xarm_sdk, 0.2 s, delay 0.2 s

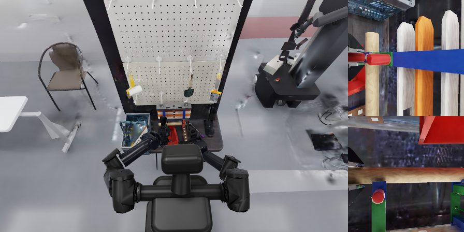R 602 -85 127, 95 30 -1, 1 0 100, 24. L 551 99 168, 77 3 -63, 3 -100 0, 13. Camera -156 18 1342, 57 1 -82, 0 -100 -1
right.set_servo_cartesian([601.8, -84.9, 127.5, 90.4, 0.0, 107.6])
right.set_gripper_position(191)
left.set_servo_cartesian([551.1, 99.2, 167.6, -179.7, -50.7, 1.8])
left.set_gripper_position(103)

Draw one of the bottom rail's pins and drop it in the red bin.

right.set_servo_cartesian([601.8, -84.7, 127.6, 90.3, 0.0, 107.6])
right.set_gripper_position(0)
left.set_servo_cartesian([536.4, 98.4, 166.5, -179.7, -50.7, 1.7])
left.set_gripper_position(0)
